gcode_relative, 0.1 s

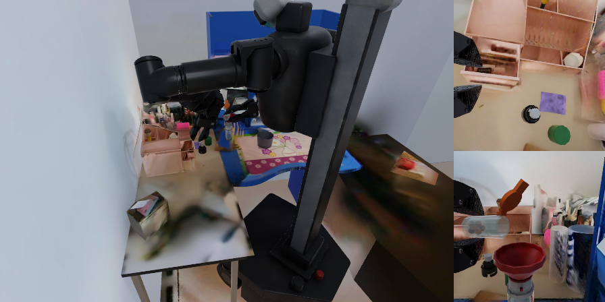R 354 -38 180, 67 68 -30, -19 -24 -95, 30. L 337 195 159, 44 7 -89, -48 -82 -30, 23. Camera -418 845 795, 54 -61 -58, -75 -66 0

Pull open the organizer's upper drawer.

T1 G91 G1 X-0.4 Y0.2 Z-0.3 A1.4 B1.3 C-0.2 S0.0
T2 G91 G1 X0.0 Y0.0 Z0.0 A0.0 B0.0 C0.0 S24.0
